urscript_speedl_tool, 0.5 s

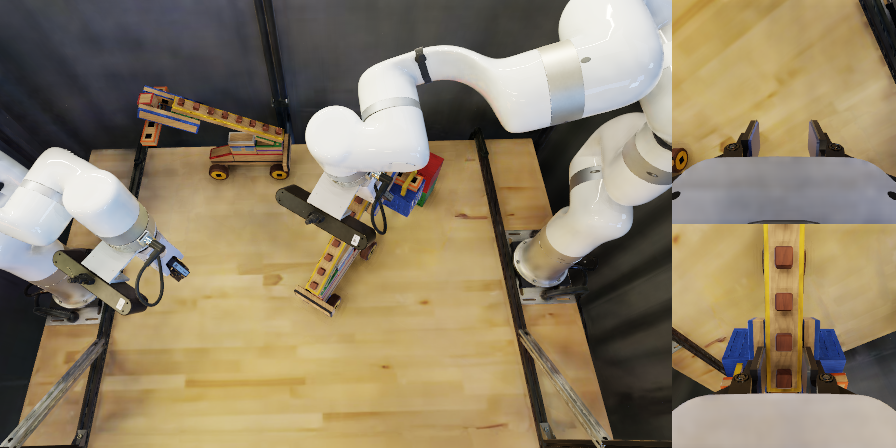R 42 724 428, 18 94 28, -84 0 54, 31. L -344 805 303, 0 100 1, -84 0 54, 48. Camera 988, -2 90 44, 100 2 0

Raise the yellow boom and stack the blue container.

speedl(in_tool([-0.021, -0.001, -0.008, 0.01, -0.10, 0.00]), a=5) # right
rq_move(199) # right
speedl(in_tool([0.000, 0.000, 0.000, 0.00, 0.00, 0.00]), a=5) # left
rq_move(113) # left
